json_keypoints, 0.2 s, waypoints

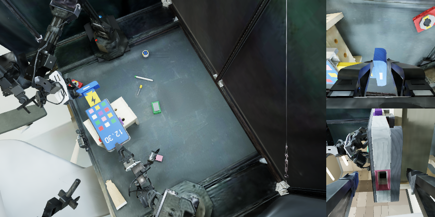R -154 -113 147, -12 99 2, -2 1 -100, 59. L -221 185 159, 34 -2 -94, -6 100 -5, 24. Camera -40 -298 1037, 13 27 -95, 90 -44 0
{"right": {"points": [-138.8, -231.9, 144.7, -152.7, -113.3, 186.0, -154.4, -112.2, 107.3]}, "left": {"points": [-262.9, 187.8, 271.6, -222.9, 206.8, 157.9, -220.1, 163.0, 160.1]}}

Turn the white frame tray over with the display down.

{"right": {"points": [-135.6, -230.2, 136.6, -149.7, -110.6, 174.9, -149.2, -111.4, 95.9]}, "left": {"points": [-263.0, 188.0, 271.4, -222.2, 195.2, 158.3, -220.9, 175.2, 159.3]}}
